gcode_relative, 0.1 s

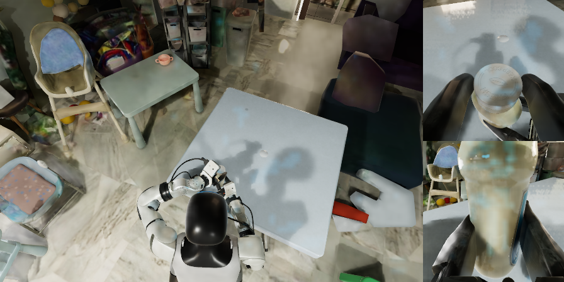R 327 -38 93, 89 46 -2, 46 -89 -1, 36. L 324 -40 186, 66 -62 -42, -69 -72 -2, 41. Camera -125 -22 1077, 56 3 -83, 4 -100 -1

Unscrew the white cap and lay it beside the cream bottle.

T1 G91 G1 X0.0 Y-0.3 Z0.5 A-0.1 B-0.1 C-1.2 S0.0
T2 G91 G1 X0.1 Y-0.2 Z0.9 A-0.1 B-0.1 C3.6 S0.0
